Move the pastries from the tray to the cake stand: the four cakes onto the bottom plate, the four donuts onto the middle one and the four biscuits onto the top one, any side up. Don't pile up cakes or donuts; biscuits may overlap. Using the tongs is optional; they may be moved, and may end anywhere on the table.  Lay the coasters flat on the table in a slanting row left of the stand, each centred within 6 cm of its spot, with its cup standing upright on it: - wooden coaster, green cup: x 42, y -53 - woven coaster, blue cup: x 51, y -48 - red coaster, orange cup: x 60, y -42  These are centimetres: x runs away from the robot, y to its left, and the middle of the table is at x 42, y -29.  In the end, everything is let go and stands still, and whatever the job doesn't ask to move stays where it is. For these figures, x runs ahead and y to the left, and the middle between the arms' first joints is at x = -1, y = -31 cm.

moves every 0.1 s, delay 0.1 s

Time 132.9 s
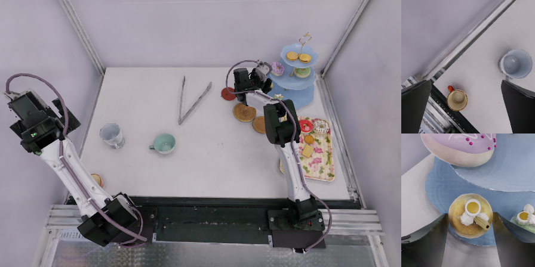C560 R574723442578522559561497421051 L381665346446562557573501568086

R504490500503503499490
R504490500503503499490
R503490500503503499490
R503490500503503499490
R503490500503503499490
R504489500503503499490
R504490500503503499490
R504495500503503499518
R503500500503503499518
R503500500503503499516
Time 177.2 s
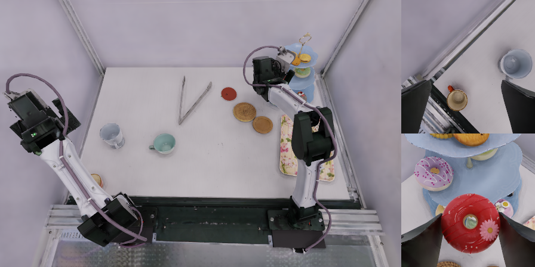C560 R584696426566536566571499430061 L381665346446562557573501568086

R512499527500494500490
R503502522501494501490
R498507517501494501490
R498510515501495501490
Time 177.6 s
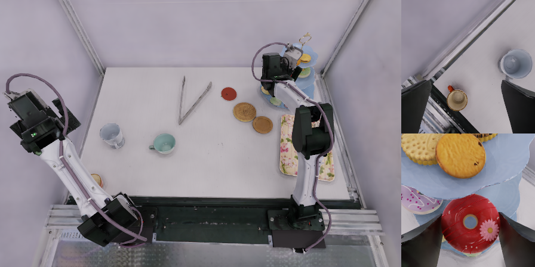C560 R589699431566536566571498430061 L381665346446562557573501568086

R498506512501495501490
R497502509501495501490
R497499506501496501490
R497499505500496501490
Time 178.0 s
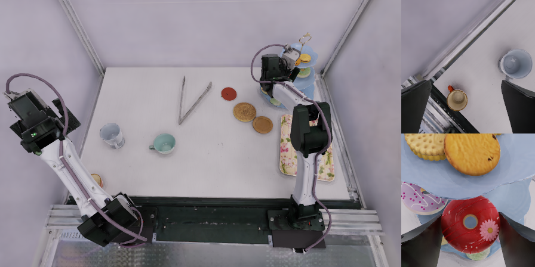C560 R589700433565536567572499431061 L381665346446562557573501568086

R497500504499496501490
R497501503499496501490
R497501503499496501490
R498501503499496501490
R498501503499496501490
R498500503499496501490
R498500503499496500490
R497500503499496500490
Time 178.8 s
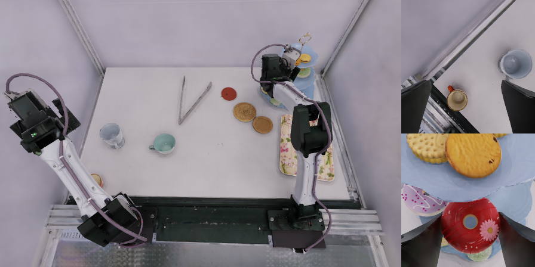C560 R589700433564536568573500431061 L381665346446562557573501568086

R497500503499497500490
R497500503499497501490
R498500502499497501490
R498500502499497501490
R498500502498497500490
R497500502498497500490
R498500502498497500490
R498500502499497501490
R498500502499497501490
R498500502499497501490
R498500502498497500490
R498500502498497500490
R497500502499497500490
R495502505499497501490
R492504509499497501490
R492508509499497501521
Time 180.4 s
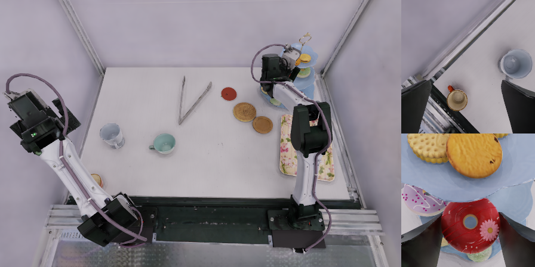C560 R589701433564536568573499431061 L381665346446562557573501568086

R493510509499497500521
R495505507500498501519
R495498506
R496496506
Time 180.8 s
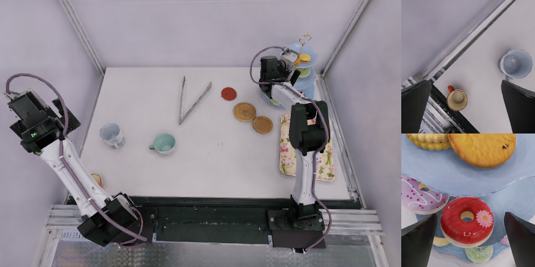C560 R589705434564537567573497432081 L381665346446562557573501568086

R496495506
R496495506
R496495506
R487492497502498501500
R480489489
R468485475
R459480462
R469478443499498502466
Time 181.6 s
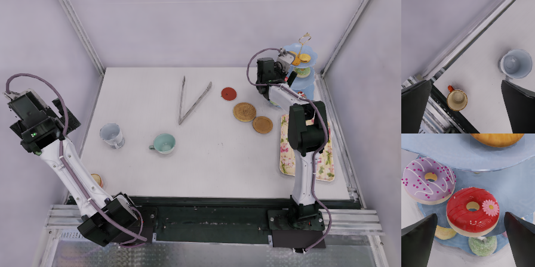C560 R582705431562537569575498433081 L381665346446562557573501568086

R482481431497499503466
R513493424493500505475
R532501425492499507500
R542511428490498508500
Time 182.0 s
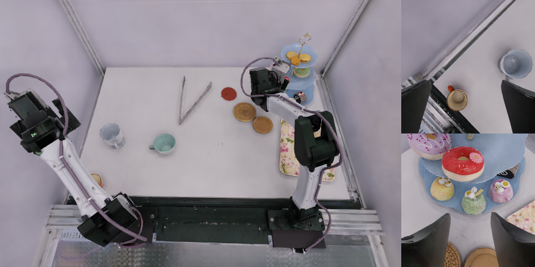C560 R578702411558543569577498436047 L381665346446562557573501568086

R544518429488496510500
R539519432488493510500
R535521432487491510500
R533521432486489510500
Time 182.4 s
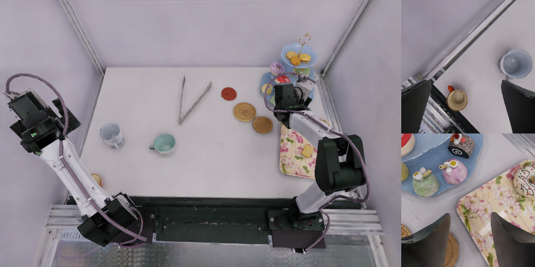C560 R594706389554554565577500436047 L381665346446562557573501568086

R532522432486489510500
R531525432485488510500
R529528431485487510500
R516534449487487508500
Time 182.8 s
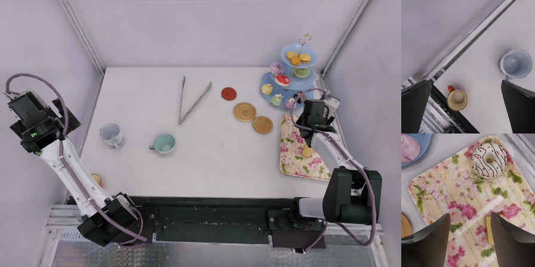C560 R609710369546565560578501438047 L381665346446562557573501568086

R503539467490488506500
R491532486493488504500
R489520496496490503500
R494506501500494501500
